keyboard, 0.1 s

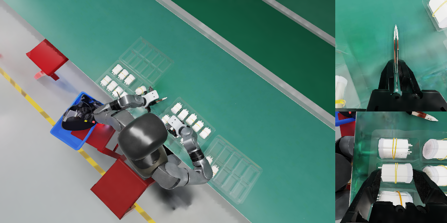R 23 968 165, -46 79 41, 68 1 73, 54. L -72 997 309, 53 82 23, 40 0 -91, 7. Camera 1009, 0 97 24, 100 0 0

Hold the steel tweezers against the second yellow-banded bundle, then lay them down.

R> a1 r5 w1 k1 x21 L> r9 x7
